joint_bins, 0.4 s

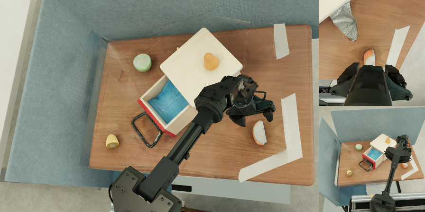R joints -24 25 0 -14 68 -32, 315 -180 73, -22 -17 -96, 25 -96 11, 48. Camera 163 -243 784, 22 38 -90, 14 -92 -35

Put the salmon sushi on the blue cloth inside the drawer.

125 136 127 130 131 124 255
